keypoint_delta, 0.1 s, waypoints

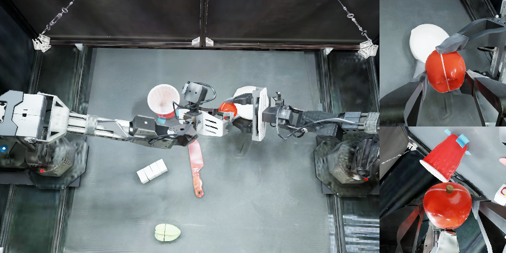R 101 880 322, -85 42 31, 6 67 -74, 52. L 87 868 311, 66 54 52, 75 -52 -42, 44. Camera 1028, -1 95 30, 100 1 0

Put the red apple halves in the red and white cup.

R500500501499504494498495504 L500500500495504502505496498
